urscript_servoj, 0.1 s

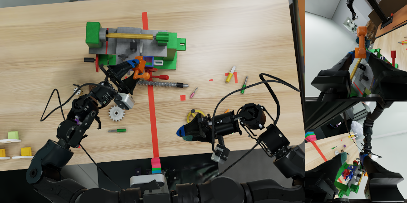R joints 47 84 -56 117 -20 18 66, 167 -78 359, -16 92 -37, 26 39 88, 33. L joints -36 -46 50 94 -3 -9 -19, 375 22 341, 56 -83 5, -51 -39 -77, 25. Camera 175 0 1470, 8 -1 -100, -9 -100 0
servoj([0.8255, 1.4719, -0.9716, 2.0395, -0.3539, 0.3220, 1.1540]) # right
rq_move(166) # right
servoj([-0.6224, -0.7943, 0.8768, 1.6333, -0.0542, -0.1525, -0.3396]) # left
rq_move(188) # left

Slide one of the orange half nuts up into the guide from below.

servoj([0.8281, 1.4638, -0.9706, 2.0394, -0.3553, 0.3312, 1.1583]) # right
rq_move(163) # right
servoj([-0.6280, -0.7968, 0.9110, 1.6684, -0.0297, -0.2036, -0.3862]) # left
rq_move(255) # left
